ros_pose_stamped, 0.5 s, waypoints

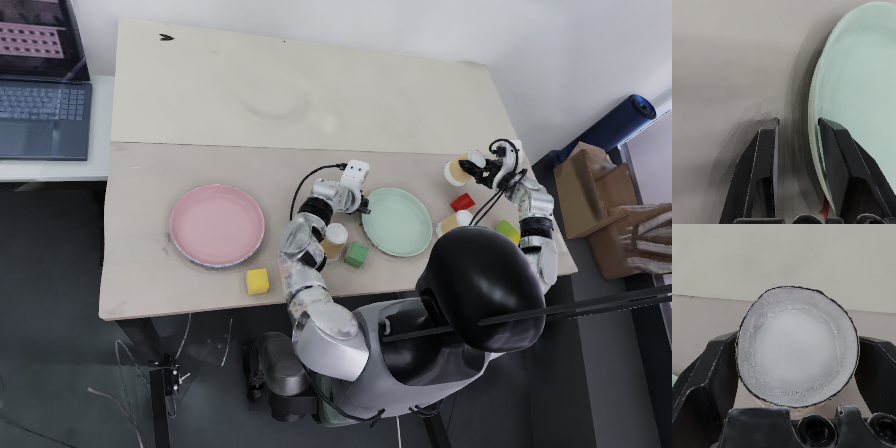R 413 -318 145, 83 20 -52, 19 -98 -8, 56. L 370 -74 16, 30 -67 -68, -55 -70 46, 22. Camera -80 304 806, 42 -32 -85, -14 -95 29
right_pose: {position: {x: 0.4127, y: -0.3178, z: 0.1449}, orientation: {x: -0.870, y: -0.062, z: -0.483, w: 0.081}}
right_gripper: {position: 0.0561}
left_pose: {position: {x: 0.3705, y: -0.0744, z: 0.0164}, orientation: {x: 0.889, y: -0.220, z: 0.245, w: 0.318}}
left_gripper: {position: 0.0218}

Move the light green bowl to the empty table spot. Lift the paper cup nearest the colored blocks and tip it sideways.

right_pose: {position: {x: 0.4129, y: -0.3179, z: 0.1450}, orientation: {x: -0.870, y: -0.062, z: -0.483, w: 0.081}}
right_gripper: {position: 0.0528}
left_pose: {position: {x: 0.3699, y: -0.0812, z: 0.0222}, orientation: {x: 0.886, y: -0.226, z: 0.248, w: 0.321}}
left_gripper: {position: 0.0219}
